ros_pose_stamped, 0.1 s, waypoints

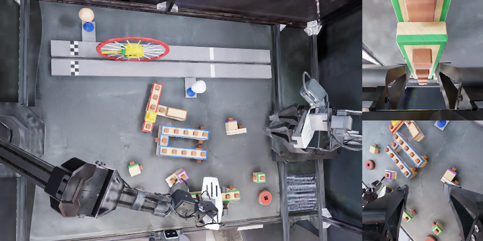R 30 -228 240, 9 56 -83, 60 -69 -40, 50. L -197 -179 49, 1 -68 -74, 100 1 0, 31. Camera -4 197 870, 7 -27 -96, -2 -96 27
right_pose: {position: {x: 0.0299, y: -0.2281, z: 0.2402}, orientation: {x: -0.910, y: -0.292, z: -0.133, w: 0.264}}
right_gripper: {position: 0.0497}
left_pose: {position: {x: -0.1975, y: -0.1787, z: 0.0487}, orientation: {x: 0.656, y: 0.661, z: -0.255, w: 0.260}}
left_gripper: {position: 0.0309}

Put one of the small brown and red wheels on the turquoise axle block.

right_pose: {position: {x: 0.0300, y: -0.2283, z: 0.2396}, orientation: {x: -0.910, y: -0.290, z: -0.132, w: 0.264}}
right_gripper: {position: 0.0514}
left_pose: {position: {x: -0.1558, y: -0.1177, z: 0.1075}, orientation: {x: 0.548, y: 0.774, z: -0.247, w: 0.200}}
left_gripper: {position: 0.0000}
